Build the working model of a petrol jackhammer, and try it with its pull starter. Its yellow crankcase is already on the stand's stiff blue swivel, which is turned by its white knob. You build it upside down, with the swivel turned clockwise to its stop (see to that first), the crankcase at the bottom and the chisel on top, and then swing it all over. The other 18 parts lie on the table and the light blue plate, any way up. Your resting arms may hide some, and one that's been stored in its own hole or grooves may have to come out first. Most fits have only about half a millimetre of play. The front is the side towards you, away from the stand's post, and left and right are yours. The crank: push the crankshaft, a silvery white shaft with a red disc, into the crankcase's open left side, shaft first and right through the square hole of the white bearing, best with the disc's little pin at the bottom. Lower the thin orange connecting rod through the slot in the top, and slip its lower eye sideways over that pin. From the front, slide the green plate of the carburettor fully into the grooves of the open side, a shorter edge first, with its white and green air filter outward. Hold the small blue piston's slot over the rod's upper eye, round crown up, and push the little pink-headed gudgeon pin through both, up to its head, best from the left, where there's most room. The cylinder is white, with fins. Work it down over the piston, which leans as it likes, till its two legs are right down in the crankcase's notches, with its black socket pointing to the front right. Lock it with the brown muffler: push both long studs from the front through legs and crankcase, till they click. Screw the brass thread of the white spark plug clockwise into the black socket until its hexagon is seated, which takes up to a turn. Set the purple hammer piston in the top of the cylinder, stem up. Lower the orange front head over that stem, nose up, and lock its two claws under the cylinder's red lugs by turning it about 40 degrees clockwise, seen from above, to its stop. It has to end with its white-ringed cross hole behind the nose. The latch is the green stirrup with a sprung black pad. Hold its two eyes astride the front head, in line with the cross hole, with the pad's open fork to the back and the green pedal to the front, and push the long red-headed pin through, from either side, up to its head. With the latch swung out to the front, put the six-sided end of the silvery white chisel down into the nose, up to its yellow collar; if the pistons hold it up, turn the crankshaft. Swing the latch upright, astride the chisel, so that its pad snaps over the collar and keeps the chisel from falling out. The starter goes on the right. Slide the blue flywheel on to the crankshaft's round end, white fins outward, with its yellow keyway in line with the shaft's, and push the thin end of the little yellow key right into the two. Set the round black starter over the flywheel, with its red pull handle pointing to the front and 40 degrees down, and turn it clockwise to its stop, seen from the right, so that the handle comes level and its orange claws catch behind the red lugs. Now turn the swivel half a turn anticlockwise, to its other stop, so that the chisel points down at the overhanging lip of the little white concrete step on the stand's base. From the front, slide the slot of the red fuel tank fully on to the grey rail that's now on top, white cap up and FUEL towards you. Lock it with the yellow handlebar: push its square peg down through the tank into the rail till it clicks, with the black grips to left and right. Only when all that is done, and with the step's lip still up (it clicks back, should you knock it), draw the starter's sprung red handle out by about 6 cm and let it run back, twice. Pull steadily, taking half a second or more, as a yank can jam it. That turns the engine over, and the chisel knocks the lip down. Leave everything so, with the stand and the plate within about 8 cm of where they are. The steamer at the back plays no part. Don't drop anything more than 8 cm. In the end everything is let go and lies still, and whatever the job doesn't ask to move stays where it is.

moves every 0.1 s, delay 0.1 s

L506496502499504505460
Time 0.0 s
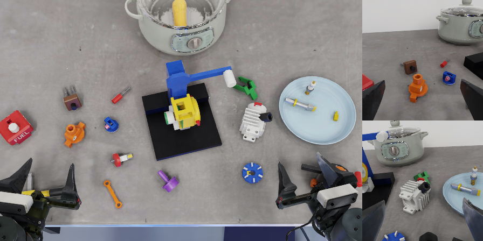C566 R563687311473521594596514524088 L431687309514518597599499486088

L512492503498507510460
L522485508499513517471
L527482512500517522491
L531483516501519524500
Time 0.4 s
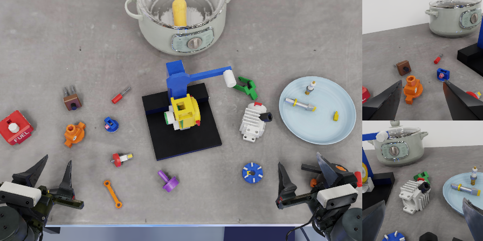C566 R563687311473521594596514524088 L436684311521526594596511475048

L534485518503520525500
L538489520504521524500
L540492521505522524500
L545497522506522523500
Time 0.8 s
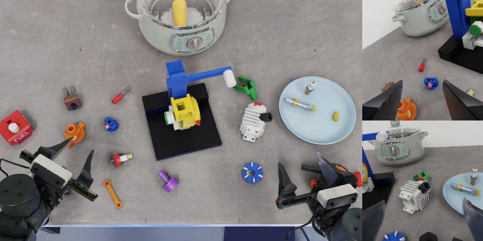C566 R563687311473521594596514524088 L449681318536536586579537451047

L549501522506523523500
L551506520507523522500
L552509517508523521500
L552515515508521518500
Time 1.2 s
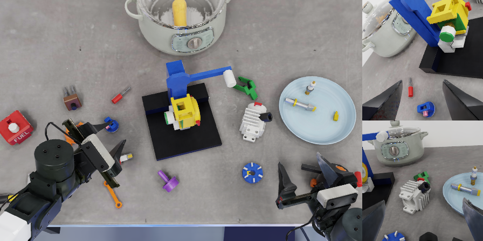C566 R563687311473521594596514524088 L470684327549546574543561433047

L552518514508520517500
L542519516506514511500
L533517519505508506500
L518509513503503502500
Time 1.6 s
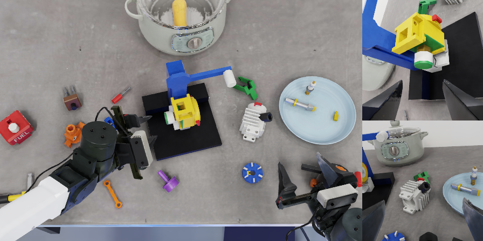C566 R563687311473521594596514524088 L486692334555551567520570431047

L508501506
L503498502
L502500500
L502501500
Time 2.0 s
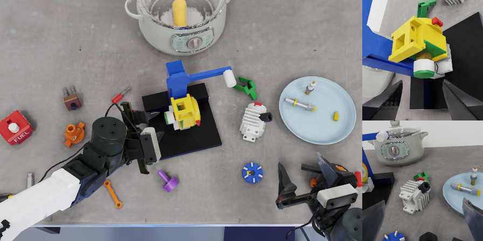C566 R563687311473521594596514524088 L488692335555550567519571432047

L502501500
L502501500
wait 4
L506503504499502499500
L510506508499503498500
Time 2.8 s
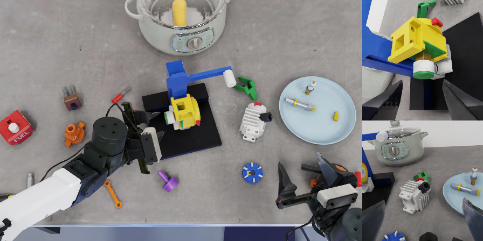C566 R563687311473521594596514524088 L489693336556550566518571432047

L510507508499503497500
L506504506
L505502506
L505502506
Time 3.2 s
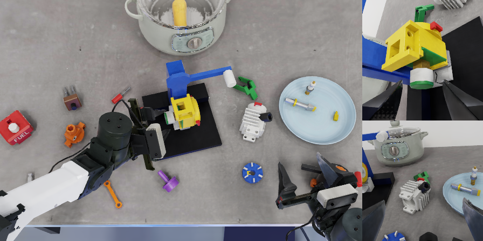C566 R563687311473521594596514524088 L491695338558549565518570431047

L504504505
L504504504
L505504505
L505504505
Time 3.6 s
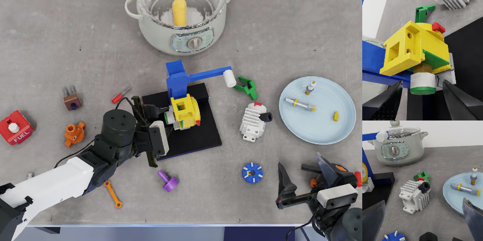C566 R563687311473521594596514524088 L493696340559549564518570431047

L502503503
hold
hold
L499500501499499500460
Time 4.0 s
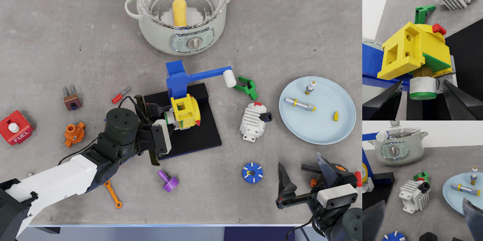C566 R563687311473521594596514524088 L494697341559549564518570431047

L499500501499499500460
L499501500499499500467
L499501500500499500473
L499501500500499500473
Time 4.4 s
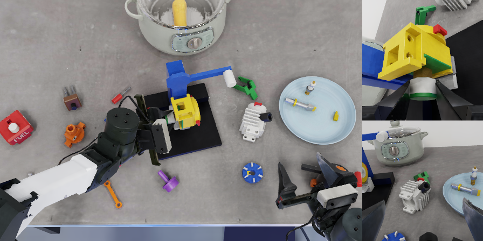C566 R563687311473521594596514524088 L494696341559549564519569430028

L499501501500500500473
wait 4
L501500497
L502500494
L501501492
L501501490
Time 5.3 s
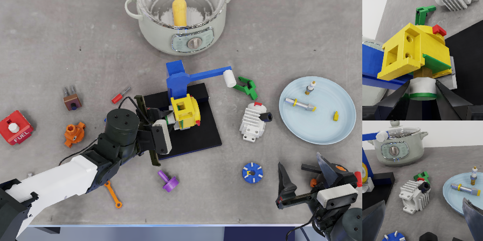C566 R563687311473521594596514524088 L495697341559548565519570431028

L501501490
L501501490
L501501491
L501501491
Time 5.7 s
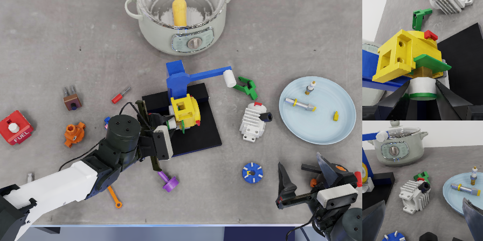C566 R563687311473521594596514524088 L495697337559548565518570431028

L502501491
L501501491
L501500491
L502500491
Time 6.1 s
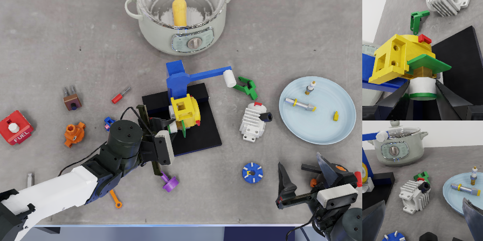C566 R563687311473521594596514524088 L496697335559548565519570431028

L502501491
L502500490
L502500490
L502501490
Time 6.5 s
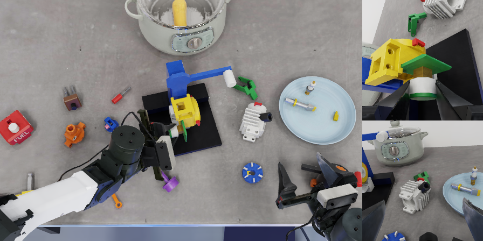C566 R563687311473521594596514524088 L497697332559548565519570431028

L502501490
L502500490
L502500490
L501500492
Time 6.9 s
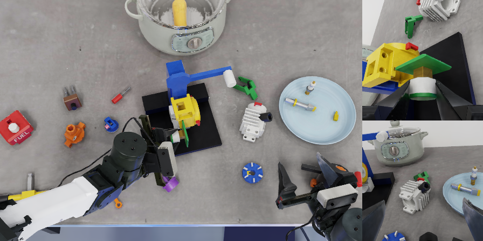C566 R563687311473521594596514524088 L497697328559549564518569430028

L501498496
L501496499
L501496500
L501496500
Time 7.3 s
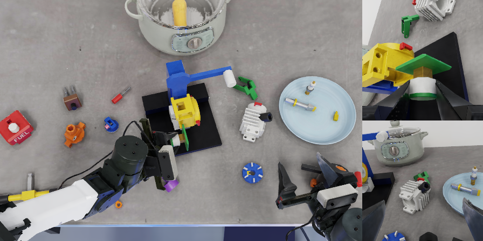C566 R563687311473521594596514524088 L497698327559550564518569430028

L501496499
L501496499
L501497500
hold
hold
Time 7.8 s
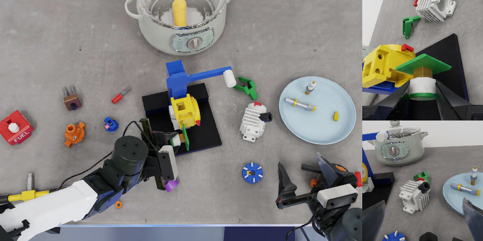C566 R563687311473521594596514524088 L498697327559549564518569430028

L505501494503502505490
L509503487507505511490
L513508486512511522490
L512512491515514530490
L512514492516517534490
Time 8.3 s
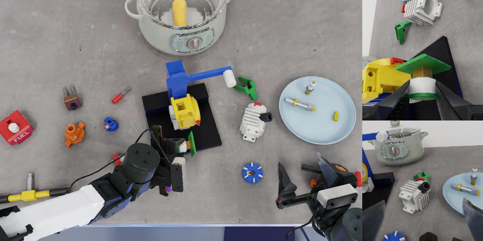C566 R563687311473521594596514524088 L502698323556553564500577437028

L510516490515518536490
L509514489515520536490
L508513488515521535490
L507511488515522535490
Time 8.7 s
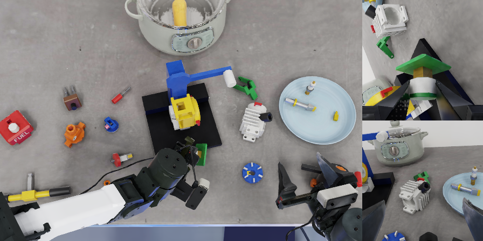C566 R563687311473521594596514524088 L508702319544564563449576460028

L507510487514522535490
L506508487514522535490
L506508486514523535490
L505508486513523535490
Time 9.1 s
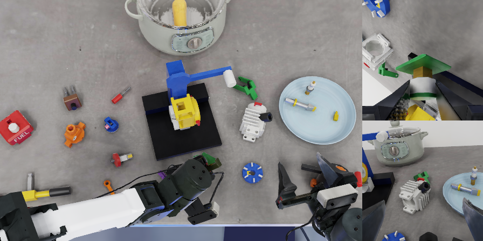C566 R563687311473521594596514524088 L512704314534569563415551490028

L504507486513524535490
L503511486512523534490
L502515487512522532490
L499521492507514521490
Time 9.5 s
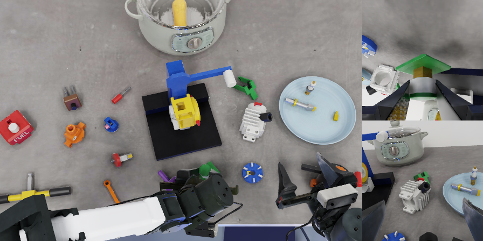C566 R563687311473521594596514524088 L515706310526571565403519517028

L497524498503506511490
L497516501501502505490
L498508501501501503490
L498502501
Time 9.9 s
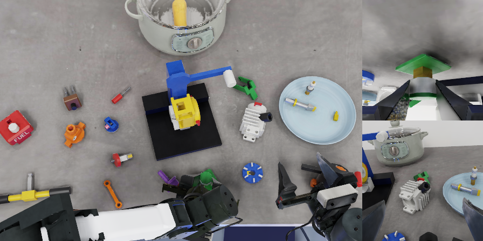C566 R563687311473521594596514524088 L515712308523572566404506526028

L497503501
L497503500
L497503500
L497503500
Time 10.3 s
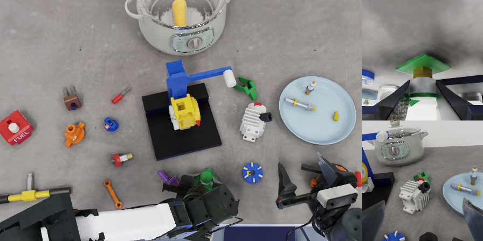C566 R563687311473521594596514524088 L515712308522572566404506526028

L498502500
L498502500
hold
hold
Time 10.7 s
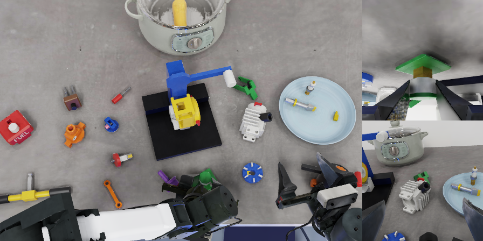C566 R563687311473521594596514524088 L515713308521572566404504526028

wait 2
L500503500
L500506500
L501505500
L501503499
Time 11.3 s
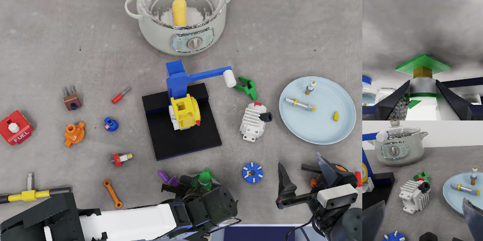C566 R563687311473521594596514524088 L515714309521571567403504526028

L501503498
L501503498
L501502498
L500503498
L500503498
L501502498
L501502498
L500502498
L500502498
L501502498
L501502498
L500502498
L501502498
L501502498
L500501499499500500516
L500499500500500500516
L500499500500500500514
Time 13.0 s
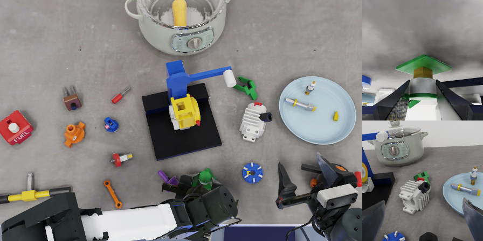C566 R563687311473521594596514524088 L515716307522574564404505528040

L499492506505498500500
L499491507505497500500
L499491507505497499500
L499491507505497499500
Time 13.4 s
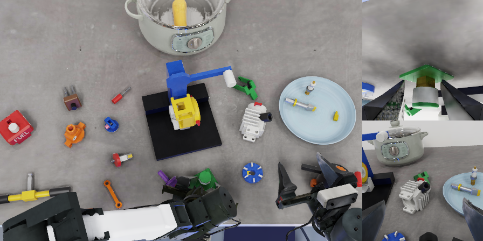C566 R563687311473521594596514524088 L515716307522574563404505528042

L499491507506497500500
L499492506505498500500
L500494504503499499500
L500496503
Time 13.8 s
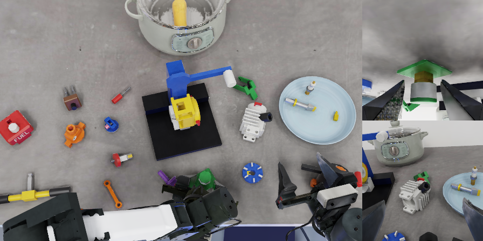C566 R563687311473521594596514524088 L515715308521572566404504526042

L500498502
hold
hold
hold
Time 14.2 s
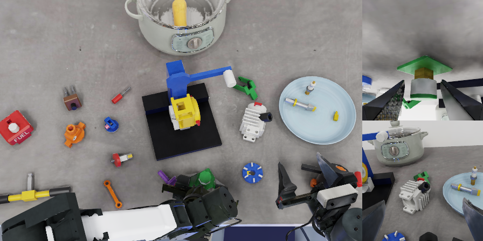C566 R563687311473521594596514524088 L515714308521571567404505526042

L495488490499499500500
L491476479
L475469487489490495500
L459471502478481492500
L449474510472475488514
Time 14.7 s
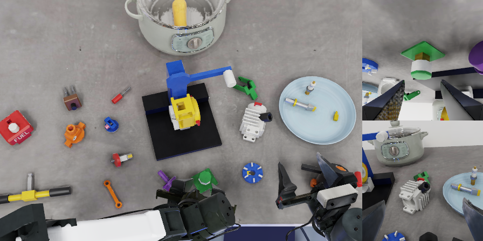C566 R563687311473521594596514524088 L508702305520577561402513515042

L448479506471474487514
L451486499471474486508
L454489497472473485500
L459498496472472484500
